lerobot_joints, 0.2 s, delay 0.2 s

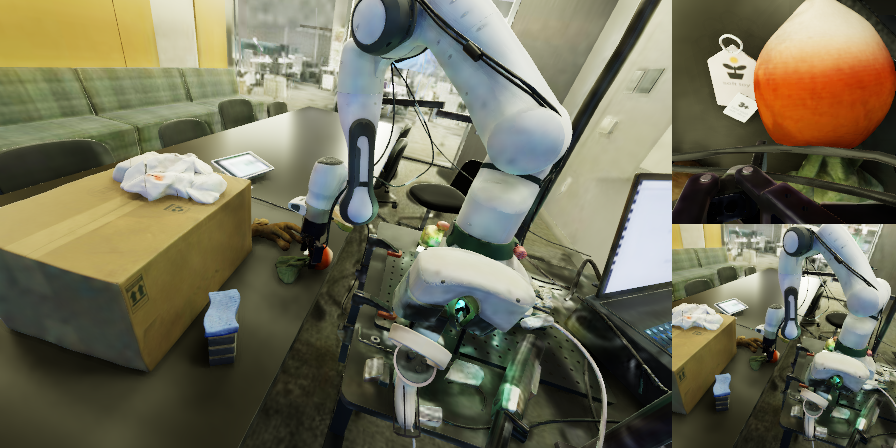R joints -21 51 -5 -135 -44 193 -18, 401 -113 40, 8 7 -99, -60 80 1, 87. Camera 202 564 623, 16 -84 -52, -95 -27 16
{"j1.pos": -20.9, "j2.pos": 50.9, "j3.pos": -5.0, "j4.pos": -134.8, "j5.pos": -43.8, "j6.pos": 193.3, "j7.pos": -17.6, "grip.pos": 97}

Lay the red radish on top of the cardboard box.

{"j1.pos": -18.0, "j2.pos": 55.2, "j3.pos": -6.3, "j4.pos": -131.3, "j5.pos": -42.9, "j6.pos": 195.1, "j7.pos": -17.0, "grip.pos": 97}
